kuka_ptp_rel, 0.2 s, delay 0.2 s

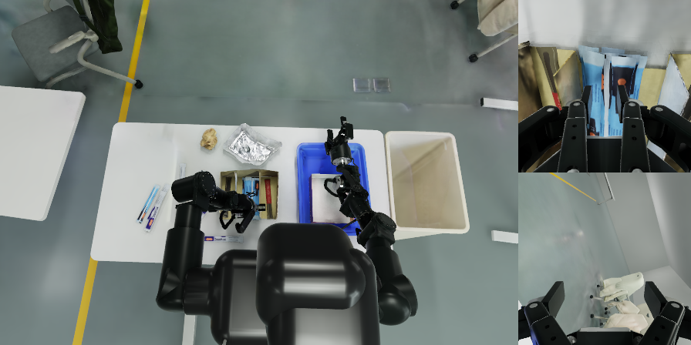R joints 42 -1 34 26 -9 1 30, 597 -214 208, 99 6 -14, 16 -35 92, 87. L joints -78 -3 44 -79 8 11 20, 286 95 48, 15 -13 -98, -4 99 -14, 29. Camera 34 57 1351, 30 1 -95, 4 -100 0

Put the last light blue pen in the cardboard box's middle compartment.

L: PTP_REL {A1 -6.48, A2 5.11, A3 -1.08, A4 -8.96, A5 -1.72, A6 1.79, A7 2.25}
L: GRIP(1.4)
